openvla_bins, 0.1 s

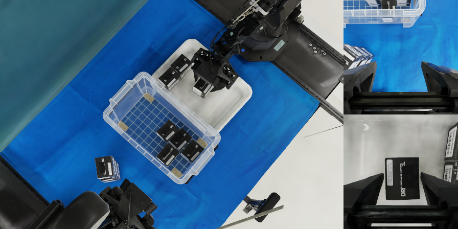R 109 -102 1224, -31 55 78, -79 -61 12, 56. L -88 220 936, 33 -19 93, 75 65 -13, 69. Camera 1230, 0 -20 -98

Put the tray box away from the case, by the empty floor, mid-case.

128 128 128 128 128 128 171 128 128 128 128 128 128 255
